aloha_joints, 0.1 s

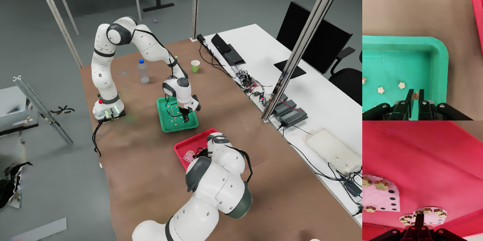R joints 11 39 26 -118 48 139 44, 370 -85 23, -42 57 -70, -80 -60 -1, 0. L joints -8 23 -32 -129 27 149 -51, 421 177 67, 6 -1 -100, -15 -99 0, 11. Camera 48 -609 1196, 24 56 -79, 92 -40 0
[-0.138, 0.393, -0.566, -2.256, 0.470, 2.593, -0.891, 0.13, 0.186, 0.685, 0.445, -2.053, 0.842, 2.431, 0.774, 0.00]

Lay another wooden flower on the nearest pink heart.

[-0.360, 0.375, -0.523, -2.240, 0.613, 2.598, -1.235, 0.00, 0.189, 0.695, 0.442, -2.049, 0.839, 2.436, 0.773, 0.01]
